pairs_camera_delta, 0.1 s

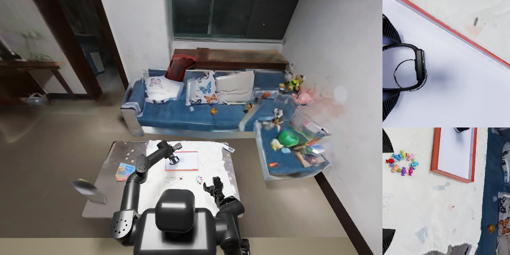R 151 419 1156, -15 -16 98, 98 -11 14, 94. L -160 306 1386, 17 58 80, 51 64 -57, 65. Camera 1259, 2 -67 -74

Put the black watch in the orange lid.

L: position x=+2 y=+0 z=+0 rotation rx=+0.0 ry=+0.2 rz=+0.1 grip=-21
